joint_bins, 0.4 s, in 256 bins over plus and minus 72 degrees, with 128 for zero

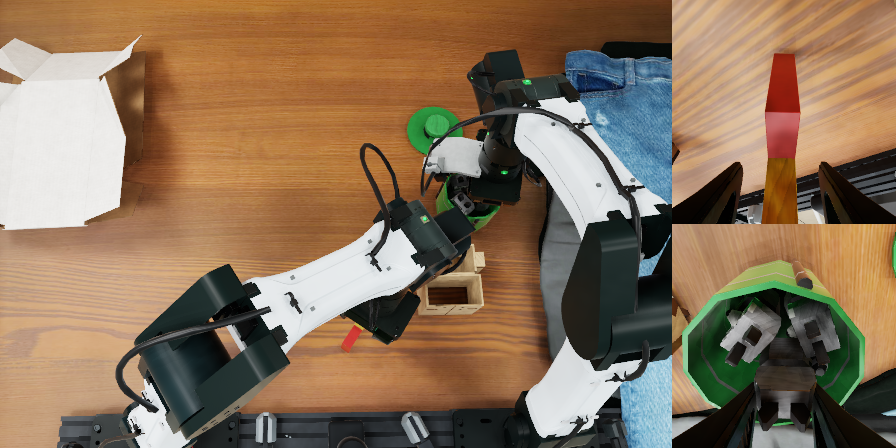R joints 9 110 83 -63 5 -70, 350 -216 81, 0 -10 -99, 98 -20 2, 32. L joints -58 115 85 -75 6 -23, 154 -22 72, -21 15 -96, -55 -83 -1, 46. Camera 29 35 866, 32 -3 -95, -1 -100 2

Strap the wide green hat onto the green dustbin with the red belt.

128 129 129 129 128 128 72 128 127 128 128 128 128 127
